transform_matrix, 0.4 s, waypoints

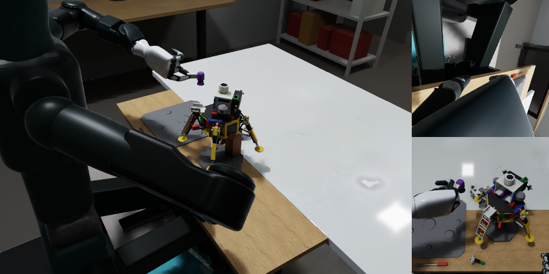R 242 -125 82, -8 69 -71, -13 70 70, 29, tips -29 57 214, -22 101 208, -28 67 143, -46 80 131, -69 90 130. L 451 109 260, 76 -41 -51, -45 -89 4, 11, tips 9 78 217, 3 111 213, 16 74 153, 34 84 140, 58 94 142. Camera -34 -789 747, 42 69 -58, 85 -52 -1
right matrix: -0.988 -0.133 -0.080 0.242 -0.151 0.703 0.695 -0.125 -0.036 0.698 -0.715 0.082; gripper: 0.029; thumb: -0.029 0.057 0.214; index: -0.022 0.101 0.208; middle: -0.028 0.067 0.143; ring: -0.046 0.080 0.131; little: -0.069 0.090 0.130
left matrix: 0.473 -0.451 0.757 0.451 -0.199 -0.891 -0.407 0.109 0.858 0.042 -0.512 0.260; gripper: 0.011; thumb: 0.009 0.078 0.217; index: 0.003 0.111 0.213; middle: 0.016 0.074 0.153; ring: 0.034 0.084 0.140; little: 0.058 0.094 0.142

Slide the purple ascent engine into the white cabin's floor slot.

right matrix: -0.988 -0.132 -0.080 0.242 -0.150 0.704 0.694 -0.125 -0.035 0.698 -0.715 0.082; gripper: 0.034
left matrix: 0.407 -0.677 0.613 0.410 -0.367 -0.736 -0.569 0.025 0.836 0.006 -0.548 0.255; gripper: 0.000
